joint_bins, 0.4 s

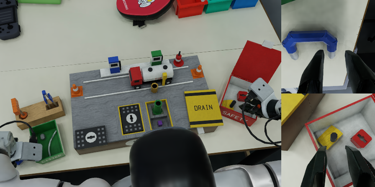R joints -2 -95 31 11 68 9 40, 263 -326 83, 55 34 -76, 53 -85 1, 26. L joints -76 90 -123 24 -7 -13 -45, 197 412 31, -1 21 -98, -100 4 1, 26. Camera -55 55 849, 46 -7 -88, -14 -99 0

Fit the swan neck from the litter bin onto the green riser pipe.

128 128 128 128 128 128 128 80 139 118 127 141 123 124 137 84
